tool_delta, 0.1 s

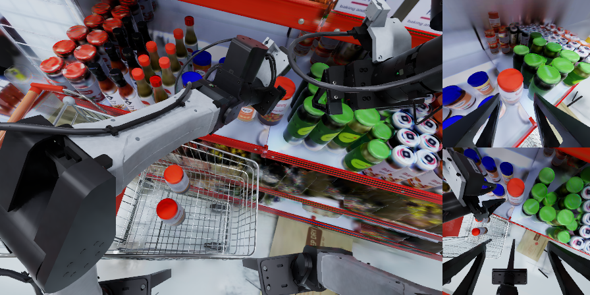R 232 272 246, -7 89 44, 99 1 14, 98. L 153 382 372, 68 45 57, 65 -1 -76, 54. Camera 583, 5 88 46, 100 -6 0

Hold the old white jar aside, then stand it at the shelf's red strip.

R500500500 L497492518500496501501
